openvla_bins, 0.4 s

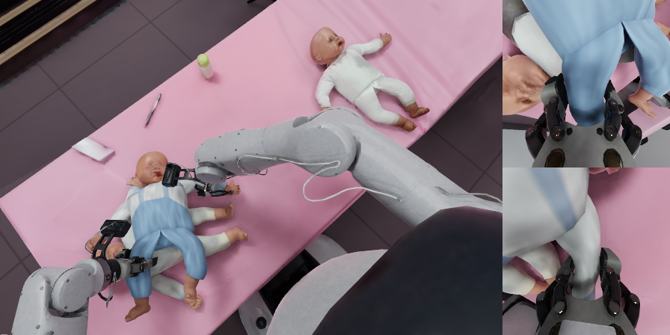R -167 60 899, -31 32 90, 11 -92 37, 42. L -304 261 754, 28 11 95, 96 -5 -28, 65. Camera 924, 0 -25 -97

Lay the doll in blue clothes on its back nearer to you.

129 127 128 128 128 128 0 129 128 128 128 128 128 48
